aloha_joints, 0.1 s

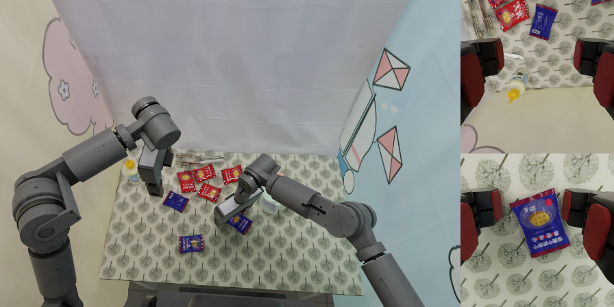R joints 0 115 132 34 -49 57 12, 434 25 23, 10 10 -99, 61 -79 -1, 94. L joints -59 96 -143 65 29 94 45, 485 280 267, 7 12 -99, -99 13 -6, 106. Camera 37 11 1261, 49 3 -87, 6 -100 0
[-1.035, 1.668, -2.500, 1.131, 0.508, 1.636, 0.790, 1.00, -0.003, 2.014, 2.303, 0.595, -0.847, 0.993, 0.211, 0.89]

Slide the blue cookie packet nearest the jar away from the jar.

[-1.035, 1.668, -2.500, 1.131, 0.508, 1.636, 0.790, 1.00, 0.027, 2.008, 2.358, 0.599, -0.880, 1.034, 0.219, 0.93]
